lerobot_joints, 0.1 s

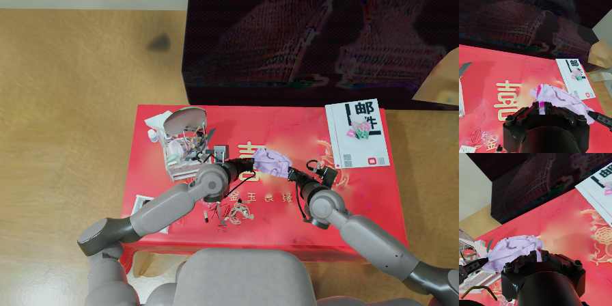R joints -36 23 -24 117 112 -7 40, 499 -214 289, 66 22 -72, -17 -89 -42, 9. L joints 24 -66 28 -102 -101 26 -55, 528 -80 293, 53 -44 -72, -17 -89 42, 10. Camera 63 -20 1426, 39 2 -92, 3 -100 -1
{"right_j1.pos": -35.5, "right_j2.pos": 23.0, "right_j3.pos": -23.6, "right_j4.pos": 116.5, "right_j5.pos": 112.4, "right_j6.pos": -6.9, "right_j7.pos": 40.3, "right_grip.pos": 10, "left_j1.pos": 24.2, "left_j2.pos": -66.1, "left_j3.pos": 27.7, "left_j4.pos": -101.9, "left_j5.pos": -101.5, "left_j6.pos": 25.7, "left_j7.pos": -55.4, "left_grip.pos": 11}

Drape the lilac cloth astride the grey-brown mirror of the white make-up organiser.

{"right_j1.pos": -32.2, "right_j2.pos": 25.3, "right_j3.pos": -17.5, "right_j4.pos": 118.8, "right_j5.pos": 116.6, "right_j6.pos": -14.3, "right_j7.pos": 46.1, "right_grip.pos": 0, "left_j1.pos": 22.1, "left_j2.pos": -64.4, "left_j3.pos": 23.4, "left_j4.pos": -107.1, "left_j5.pos": -107.7, "left_j6.pos": 26.1, "left_j7.pos": -63.0, "left_grip.pos": 0}
